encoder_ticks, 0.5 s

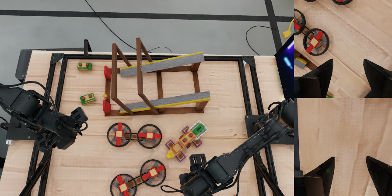R joints 37 108 76 -51 -1 30, -226 -165 82, -10 9 -99, 99 12 -9, 45. L joints -25 55 55 -69 0 29, -84 279 194, -14 -31 -94, -61 78 -17, 45. Camera -289 24 1029, 40 0 -92, 2 -100 1
2470,3273,2918,1469,2039,2387,45,1765,2677,2673,1264,2050,2378,45

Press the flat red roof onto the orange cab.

2563,3231,2841,1475,2038,2577,45,1765,2677,2673,1264,2050,2378,46
